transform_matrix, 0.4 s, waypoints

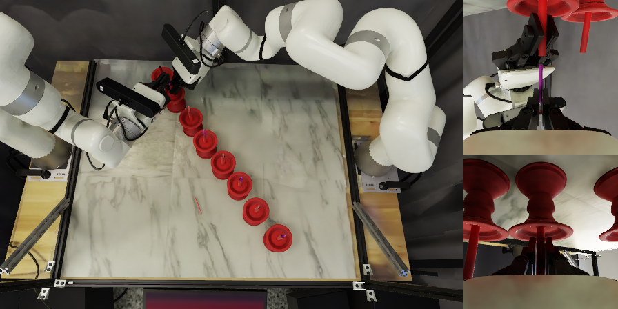R 196 143 97, -46 64 -62, -81 -58 0, 11. L 178 152 183, 88 -47 0, 47 88 0, 4. Camera -341 -27 947, 35 -3 -94, 1 -100 3
right matrix: 0.356 -0.815 -0.458 0.196 -0.502 -0.580 0.641 0.143 -0.788 0.002 -0.616 0.097; gripper: 0.011
left matrix: -0.005 0.472 0.882 0.178 -0.002 0.882 -0.472 0.152 -1.000 -0.004 -0.004 0.183; gripper: 0.004

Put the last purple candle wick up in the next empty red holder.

right matrix: 0.355 -0.815 -0.458 0.196 -0.503 -0.579 0.642 0.143 -0.788 0.002 -0.615 0.097; gripper: 0.008
left matrix: 0.003 0.462 0.887 0.186 -0.003 0.887 -0.462 0.149 -1.000 -0.002 0.004 0.179; gripper: 0.001
